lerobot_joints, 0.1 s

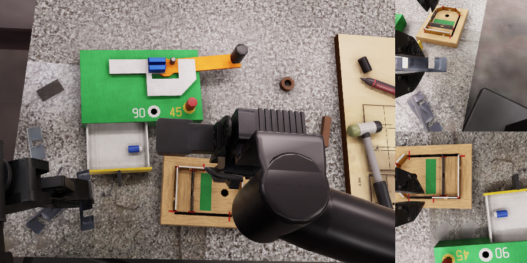R joints -59 -34 91 -123 29 74 82, 330 -74 61, 0 0 -100, 96 27 0, 12. L joints -80 88 -126 -148 -40 4 -33, 204 120 105, 18 -51 -84, -40 74 -54, 22. Camera 142 55 866, 28 -9 -96, 30 -94 18
{"right_j1.pos": -59.0, "right_j2.pos": -33.8, "right_j3.pos": 91.4, "right_j4.pos": -122.8, "right_j5.pos": 28.9, "right_j6.pos": 73.8, "right_j7.pos": 82.1, "right_grip.pos": 12, "left_j1.pos": -80.0, "left_j2.pos": 87.6, "left_j3.pos": -125.8, "left_j4.pos": -147.8, "left_j5.pos": -39.8, "left_j6.pos": 3.8, "left_j7.pos": -33.4, "left_grip.pos": 21}

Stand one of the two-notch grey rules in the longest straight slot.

{"right_j1.pos": -59.0, "right_j2.pos": -33.8, "right_j3.pos": 91.4, "right_j4.pos": -122.8, "right_j5.pos": 28.9, "right_j6.pos": 73.8, "right_j7.pos": 82.1, "right_grip.pos": 13, "left_j1.pos": -80.3, "left_j2.pos": 87.4, "left_j3.pos": -125.1, "left_j4.pos": -145.5, "left_j5.pos": -30.1, "left_j6.pos": 4.2, "left_j7.pos": -29.6, "left_grip.pos": 11}
